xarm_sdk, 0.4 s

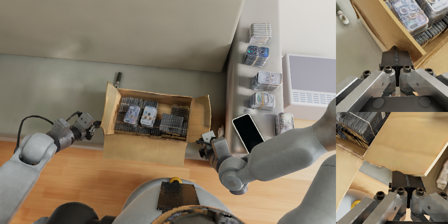R 312 -93 158, 48 23 -84, 44 -90 0, 0. L 343 337 188, 54 -40 -74, -60 -80 0, 0. Camera 116 33 1101, 31 3 -95, 10 -100 0
right.set_servo_cartesian([311.8, -93.5, 158.2, -179.9, -32.4, 25.8])
right.set_gripper_position(0)
left.set_servo_cartesian([342.6, 336.9, 187.6, 180.0, -42.5, -36.7])
left.set_gripper_position(0)

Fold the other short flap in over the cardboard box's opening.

right.set_servo_cartesian([319.6, -72.6, 176.9, -180.1, -32.9, 26.6])
left.set_servo_cartesian([345.5, 321.4, 188.8, 179.9, -40.7, -38.5])
